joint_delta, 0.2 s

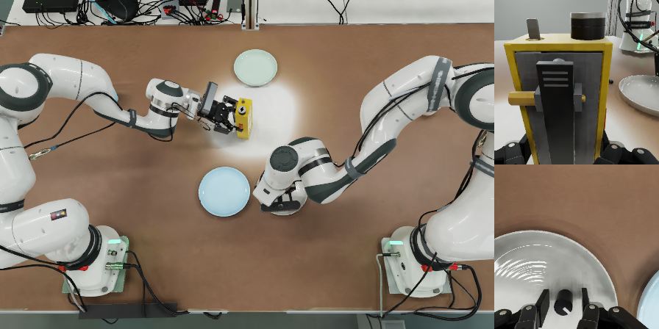R joints 1 44 61 -133 -64 137 -74, 183 -67 22, -1 0 -100, -10 99 1, 40. L joints 21 66 -57 -113 -51 151 139, 452 39 76, -22 -92 -32, -97 23 -2, 71. Camera -91 17 1055, 35 1 -94, 0 -100 -1

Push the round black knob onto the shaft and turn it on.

R498495504499499497501499 L499503503477494521512460
